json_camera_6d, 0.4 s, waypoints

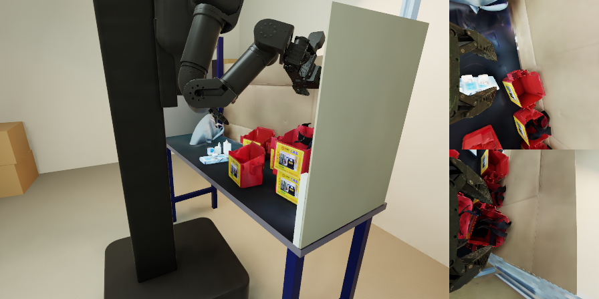R 359 -185 860, 61 35 71, 68 23 -69, 95. L 11 -145 1337, 64 64 42, 29 30 -91, 65. Camera 489, 0 -95 -32
{"right": {"position": [0.359, -0.185, 0.860], "rotation": [0.413, -0.905, 0.100, 0.680, 0.234, -0.695], "gripper": 0.095}, "left": {"position": [0.011, -0.145, 1.337], "rotation": [0.709, -0.705, 0.001, 0.295, 0.295, -0.909], "gripper": 0.065}}

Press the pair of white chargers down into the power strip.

{"right": {"position": [0.359, -0.185, 0.860], "rotation": [0.413, -0.905, 0.100, 0.680, 0.234, -0.695], "gripper": 0.095}, "left": {"position": [0.009, -0.111, 1.332], "rotation": [0.809, -0.577, 0.116, 0.315, 0.257, -0.914], "gripper": 0.013}}
